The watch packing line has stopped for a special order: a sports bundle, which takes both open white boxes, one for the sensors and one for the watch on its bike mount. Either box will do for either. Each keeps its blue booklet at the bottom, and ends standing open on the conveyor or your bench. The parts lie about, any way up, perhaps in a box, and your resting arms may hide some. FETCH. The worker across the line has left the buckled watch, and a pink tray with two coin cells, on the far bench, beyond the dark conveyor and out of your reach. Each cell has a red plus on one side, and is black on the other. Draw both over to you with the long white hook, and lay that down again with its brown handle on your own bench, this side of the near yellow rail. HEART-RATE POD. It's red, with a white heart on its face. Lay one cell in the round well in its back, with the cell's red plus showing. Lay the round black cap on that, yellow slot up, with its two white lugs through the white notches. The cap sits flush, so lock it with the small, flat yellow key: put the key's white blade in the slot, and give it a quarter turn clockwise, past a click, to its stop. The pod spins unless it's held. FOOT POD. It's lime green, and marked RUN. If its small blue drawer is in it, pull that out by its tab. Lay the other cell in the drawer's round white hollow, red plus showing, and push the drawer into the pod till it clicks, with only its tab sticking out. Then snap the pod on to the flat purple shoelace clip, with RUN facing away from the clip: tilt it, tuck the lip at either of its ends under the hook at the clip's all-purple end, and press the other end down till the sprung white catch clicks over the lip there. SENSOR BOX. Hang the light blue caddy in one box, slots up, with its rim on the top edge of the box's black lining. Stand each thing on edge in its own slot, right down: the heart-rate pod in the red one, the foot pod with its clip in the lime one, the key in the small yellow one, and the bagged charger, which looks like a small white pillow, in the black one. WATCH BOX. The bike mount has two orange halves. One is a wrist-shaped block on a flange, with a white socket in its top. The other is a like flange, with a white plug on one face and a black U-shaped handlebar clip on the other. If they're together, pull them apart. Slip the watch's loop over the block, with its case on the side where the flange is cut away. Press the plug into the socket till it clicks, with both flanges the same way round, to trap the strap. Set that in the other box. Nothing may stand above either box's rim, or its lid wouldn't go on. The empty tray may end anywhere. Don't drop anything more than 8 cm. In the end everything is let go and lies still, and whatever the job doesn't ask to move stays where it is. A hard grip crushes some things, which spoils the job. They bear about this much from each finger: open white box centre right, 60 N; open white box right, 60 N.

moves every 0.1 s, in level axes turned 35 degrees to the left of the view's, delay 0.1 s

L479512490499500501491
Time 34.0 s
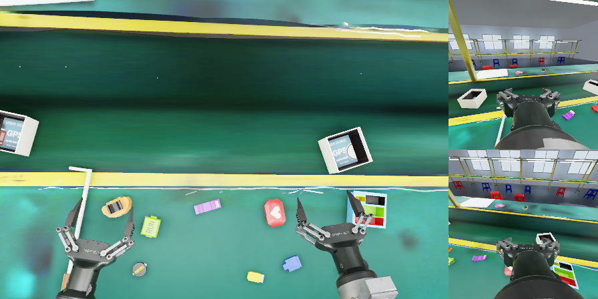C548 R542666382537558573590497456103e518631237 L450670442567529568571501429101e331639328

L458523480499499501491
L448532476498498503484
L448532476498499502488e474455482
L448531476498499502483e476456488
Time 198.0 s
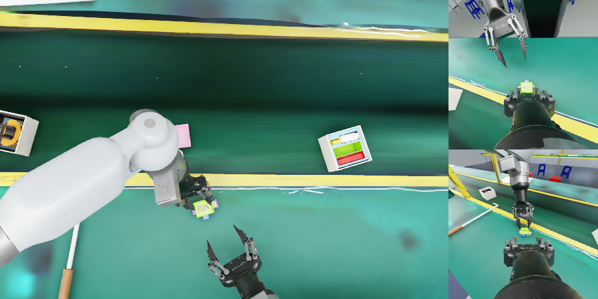C548 R485691392504572570600502492066e556613295 L486707408501586449407519531043e405598439

L502505504506500514490
L501504505505499511490
L501504505504499508490
L500503505502499504490
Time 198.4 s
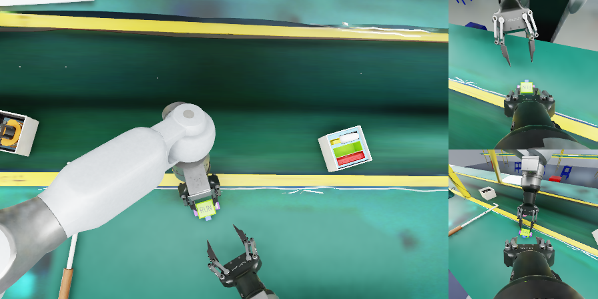C548 R485691392504572570600502492066e556613295 L486708407485588455405500532043e419598435

L500503505
L498503505
L497504504
L497504503
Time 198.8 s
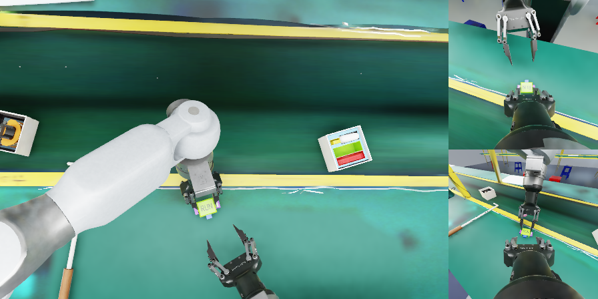C548 R485691392504572570600502492066e555615296 L487707408484588455405498531043e421598434

L497503503
L497503503
L497503503
L497503503
L497503503
L497503503
L497503503
L497503503
R496517510500513500500 L498502501
R491534520500526500500 L500500500500500500490
R485525516500516501500 L500500500500500500514
R492509506500504501500e488517506 L499500500500500500512
R503500502e498504496 L499500500500500500510
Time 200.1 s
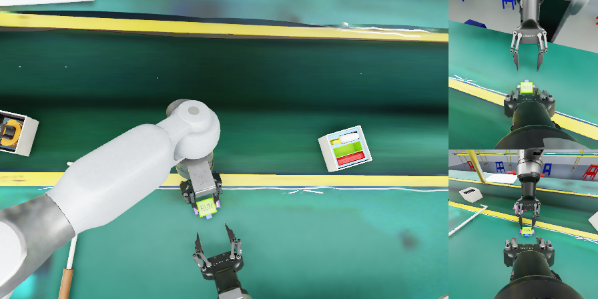C548 R483699397519572567596502471066e546629306 L487708408484588455405498531047e421598434

R502500501
R502499502
R501500502
hold
L498487505
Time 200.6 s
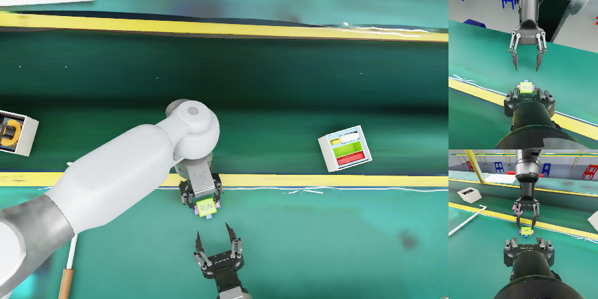C548 R483700397520572567595502470066e546629305 L487708408484588455405498531053e420597435

L495475512500500501500
L484469522e485470511
L472471524e474467515
L462474528
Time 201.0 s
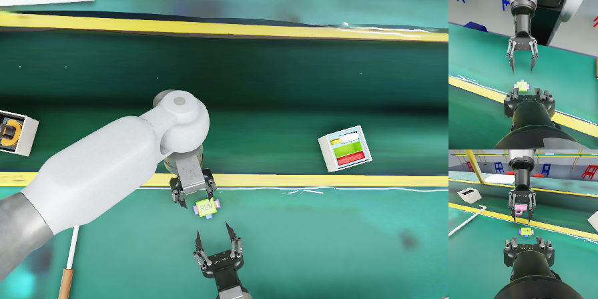C548 R483700397520572567595502470066e546630305 L482699413483588455405498530053e416591438

L463474524
Re498504495 L480484513
Re498504495 L495495503e497491501
R501501498 L500499497e504494499
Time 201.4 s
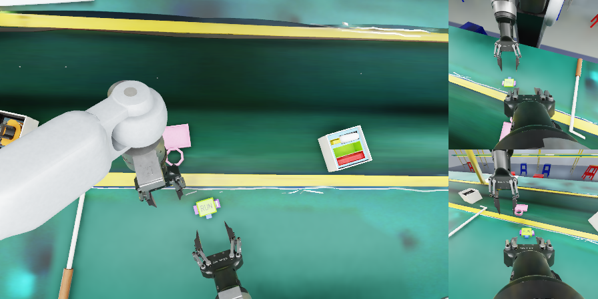C548 R483699398520571567595502470066e546630305 L471691422483588455405497530053e405583442

R502500499
hold
hold
hold
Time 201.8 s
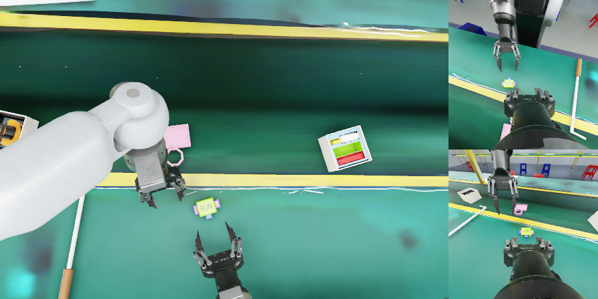C548 R483700397520572567595502470066e546630304 L470691421483588455405497531053e405582442

hold
hold
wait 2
R503508510500500500488
R506517520500500500488
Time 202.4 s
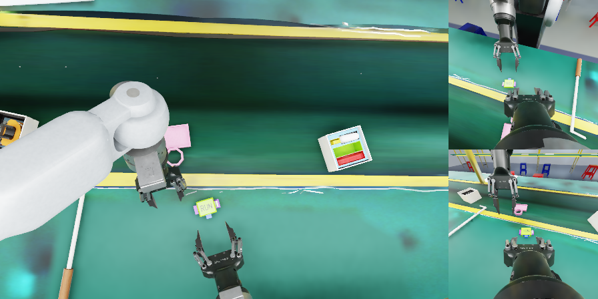C548 R483700398520572567595502470064e545631304 L471691421483588455405497531053e405582442

R508521520500501499492
R507519515
R503512507e494508498
R502506503e496506496
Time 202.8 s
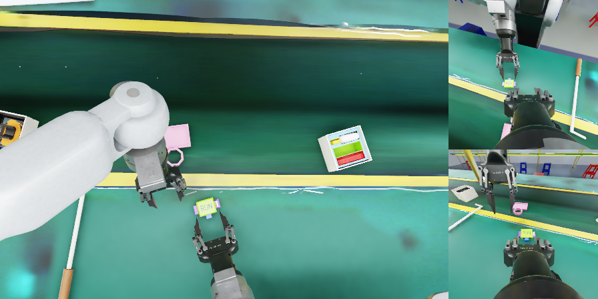C548 R485707404520571567595501470055e544632307 L471691421483588455405497531053e405582442

R500503500500500500460
R502501501500500500460
R501501500500500500460
R501501500500501500460
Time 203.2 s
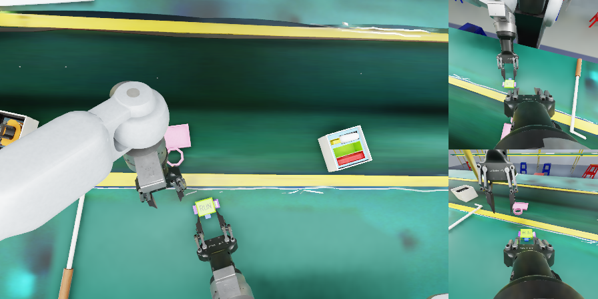C548 R485708405520571567595502470043e543633306 L471691421483588455405497531053e405582442

R501501500500501500460
R500501500500500500460
R510486498500499500490
R519472496500498500490
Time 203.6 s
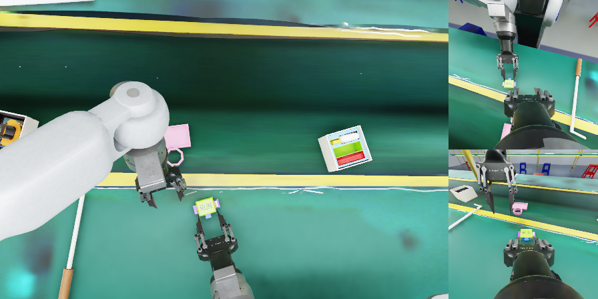C548 R486707404520572567595502470043e544632304 L471691421483588455405497531053e405582442

R540465495501495500490
R553469492501493500490
R566472488501494498490e524450439
R562472489501493499490e515452438
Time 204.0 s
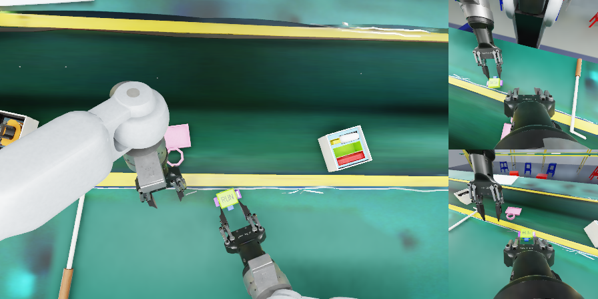C548 R502697401514572568598502478043e554616291 L471691421483588455405497531053e405582442

R564472488500494499490
R566471489501494499490
R566473489501491495490
R569475488500488491490
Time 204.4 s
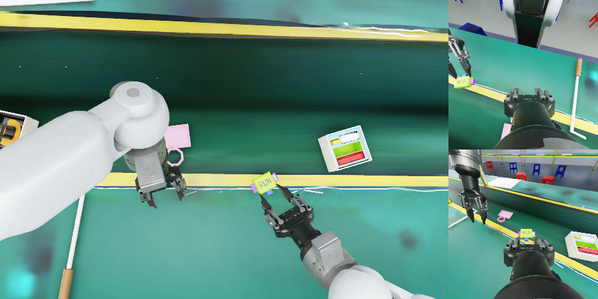C548 R525687396505572570600502491043e557598269 L471691421483588455405497531053e405582442

R560480491498481481490
R554485492497475472490
R536492494496472470490
R530496494497473469490
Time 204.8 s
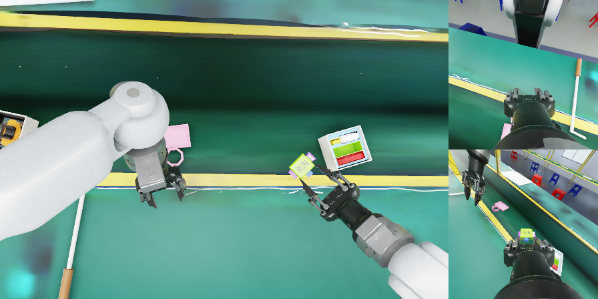C548 R547680393504573569592471525043e556588259 L471691421483588455405497531053e405582442

R523497495497472470490
R523497495496472470490
R524497496496473469490
R522498496497472470490e497500495
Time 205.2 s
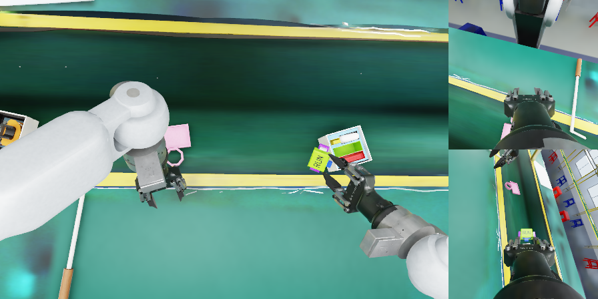C548 R556679390509573567551438560043e555585257 L471691421483588455405497531053e405582442

R520501495496472471490e498502495
R522503495495473470490
R520505496493472470490
R519508496493472470490
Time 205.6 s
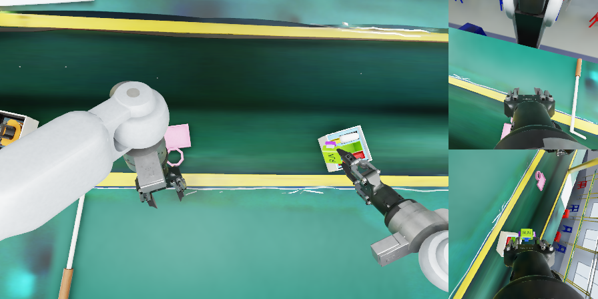C548 R564680388514573567490433574043e555585256 L471691421483588455405497531053e405582442

R518509498493472470490
R516511497492473470490
R516510498493473470490
R515510497492472471490
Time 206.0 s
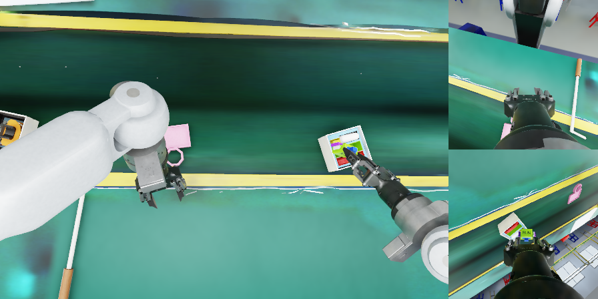C548 R573684386520572566434460563043e555585258 L471691421483588455405497531053e405582442

R516511496492472471490
R517510498492472470490
R509508497495485484490
R501503500499497497490e499504499
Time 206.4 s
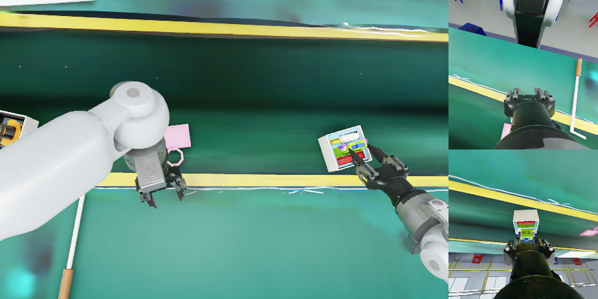C548 R580688384524570567406500534043e556585259 L471691421483588455405497531053e405582442

hold
hold
hold
hold
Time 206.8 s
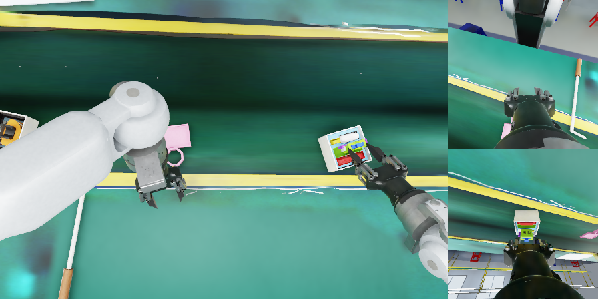C548 R580689385524570567405501532043e556586259 L471691421483588455405497531053e405582442

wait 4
R499504499499500500490
R500508498498501500490
R499509500
R499509501
R499509500
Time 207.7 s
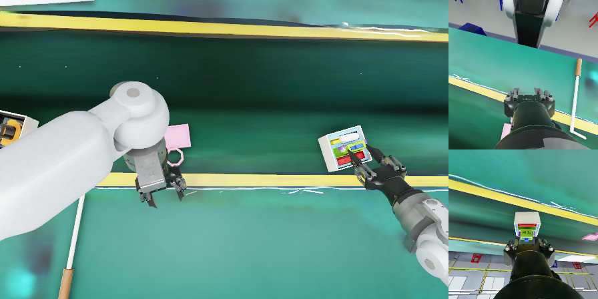C548 R580691384525571566406502533043e556586260 L471691421483588455405497531053e405582442

R500509500
R500507501
R500506501
R499507501
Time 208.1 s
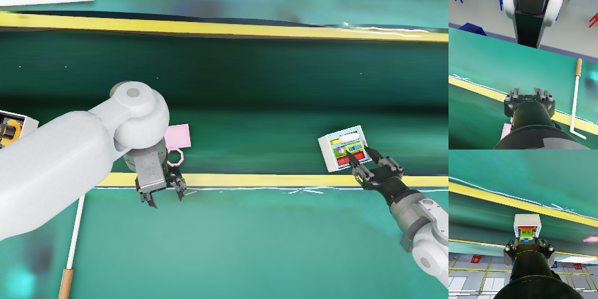C548 R580694384525571566406502533043e557587261 L471691421483588455405497531053e405582442

R499507500
R500504501
R500502501
hold
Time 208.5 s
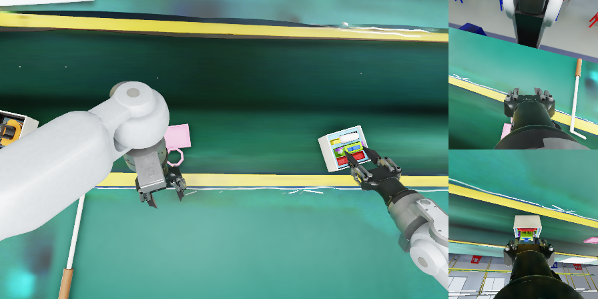C548 R580695384525571566406502533043e557588262 L471691421483588455405497531053e405582442

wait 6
R500504500
R500506500
R500508500
R500508500
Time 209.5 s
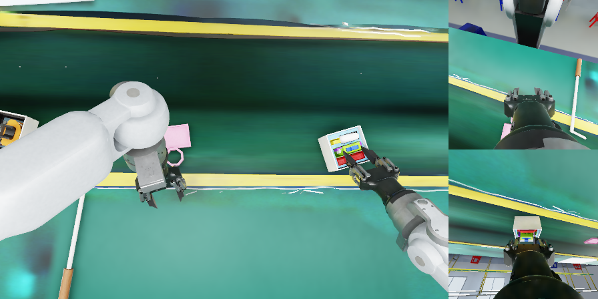C548 R580697384525571566406502533043e557588263 L471691421483588455405497531053e405582442

R500508500
R500507499
R500503500
hold
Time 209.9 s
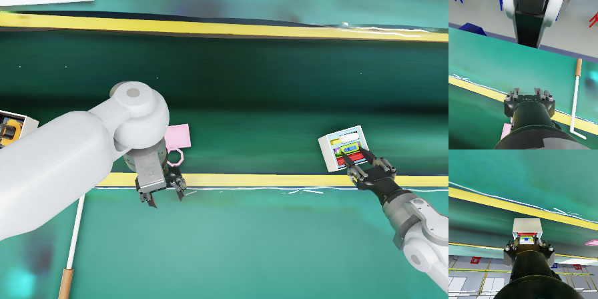C548 R580700384525571566406502533043e558589264 L471691421483588455405497531053e405582442

hold
hold
R500500500500500500514
R500500500500500500508
R500500500500500500506
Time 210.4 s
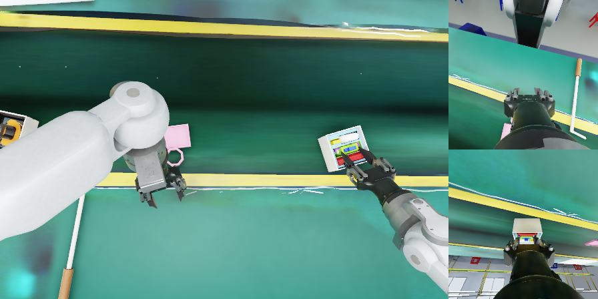C548 R580700384525571566406502533047e558589264 L471691421483588455405497531053e405582442

hold
hold
hold
R499485497
R499469495
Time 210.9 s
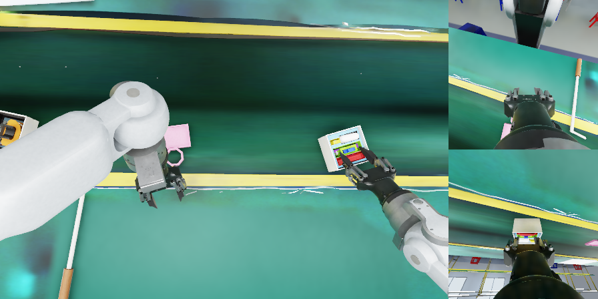C548 R579699384524572565406502533051e557589263 L471691421483588455405497531053e405582442

R499452495501500500509
R498446495501500500509
R497442496501500500517
R497442496501500500513
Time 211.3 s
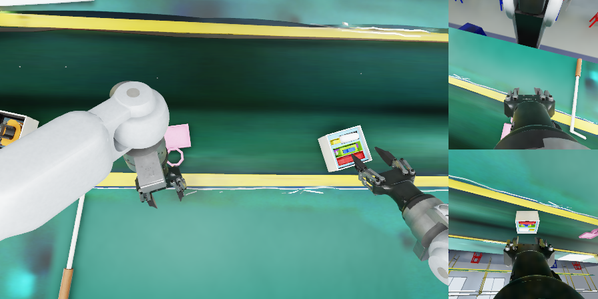C548 R579682381524572565406502533060e554584254 L471691421483588455405497531053e405582442

R498464499501500500508
R499487500
R498499499
hold
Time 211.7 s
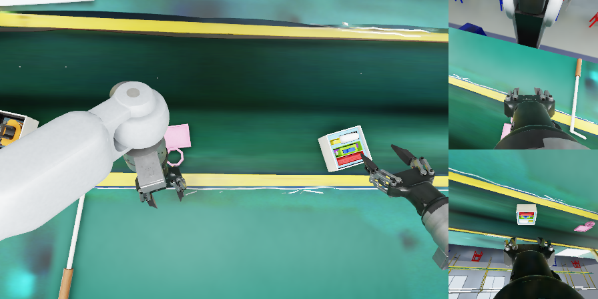C548 R578670381524572566406502533069e551581249 L471691421483588455405497531053e405582442

hold
hold
hold
hold
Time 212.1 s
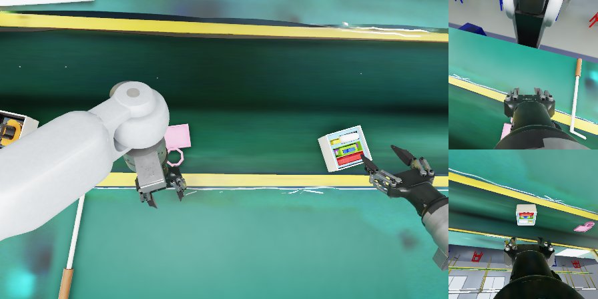C548 R578670380524572565406502533069e551581249 L471691421483588455405497531053e405582442

hold
hold
hold
hold
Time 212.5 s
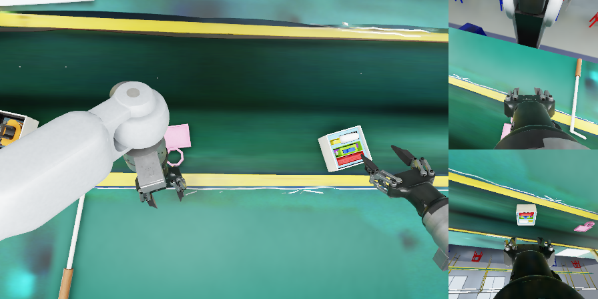C548 R578670380524572565406502533069e551581248 L471691421483588455405497531053e405582442

hold
hold
hold
hold
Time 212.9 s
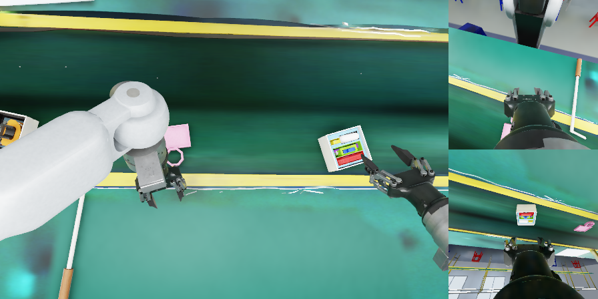C548 R578670380524572565406502533069e551581248 L471691421483588455405497531053e405582442

done
